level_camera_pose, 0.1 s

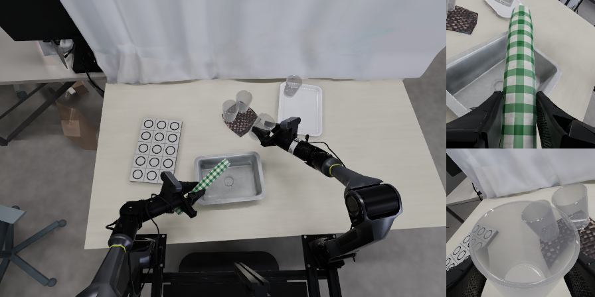R 154 813 401, -70 32 64, 71 47 53, 64. L -68 807 174, 77 46 44, 61 -33 -72, 31. Camera 981, 2 93 36, 100 -2 0
R538703350430532564571547553064 L483702293577546544561467428031

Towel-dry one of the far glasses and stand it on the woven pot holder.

R543708357438535570578535552023 L483702293577547544561467428000
